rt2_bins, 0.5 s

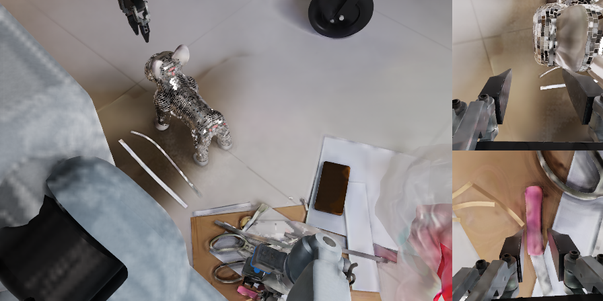R 264 -225 15, -15 27 -95, 88 48 0, 24. L 458 426 249, -1 -17 -98, -5 -98 17, 49. Camera -18 -425 1108, 38 41 -83, 74 -67 0

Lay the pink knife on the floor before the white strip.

0 129 129 133 129 127 128 255 128 128 128 128 128 128 130
